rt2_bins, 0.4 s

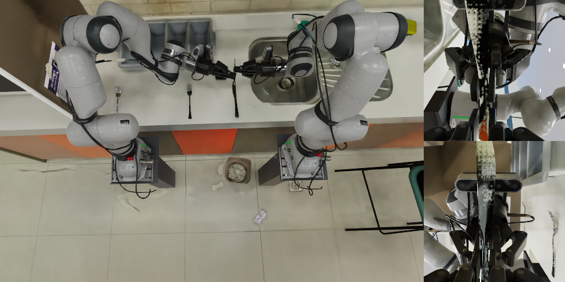R 347 -102 186, 1 100 0, 0 0 -100, 14. L 313 -85 187, -37 -93 1, 1 0 100, 16. Camera -291 13 1241, 26 1 -96, -2 -100 -1

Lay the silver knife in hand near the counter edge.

0 128 117 128 128 128 129 165 128 127 128 128 128 128 254
